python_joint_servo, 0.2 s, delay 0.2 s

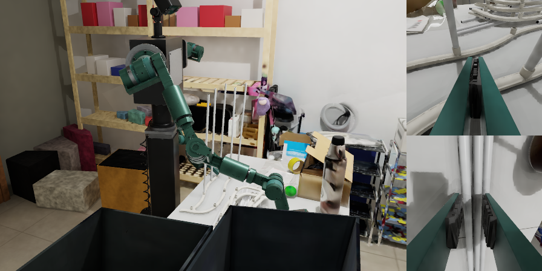R joints -66 56 84 -44 37 55 -90, 616 -541 28, 30 -3 -95, 95 -12 31, 20. L joints 101 115 -75 -48 8 -23 22, 264 52 35, 72 -60 -35, -64 -77 0, 0. Torso joints 13. Base. Head -15 58. Camera 438 -1514 821, -15 93 -34, 99 16 0
right.servo_j([-1.159, 0.971, 1.475, -0.773, 0.640, 0.960, -1.563])
right.gripper.move(0.020)
left.servo_j([1.766, 2.003, -1.316, -0.844, 0.133, -0.401, 0.384])
left.gripper.move(0.000)
torso.move(0.013)
base.move(0.000, 0.000, 0.000)
head.move(-0.261, 1.012)

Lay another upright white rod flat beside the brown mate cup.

right.servo_j([-1.228, 0.888, 1.508, -0.974, 0.771, 1.111, -1.540])
right.gripper.move(0.024)
left.servo_j([1.779, 2.012, -1.326, -0.880, 0.138, -0.334, 0.385])
base.move(0.000, 0.000, 0.001)
head.move(-0.259, 1.011)
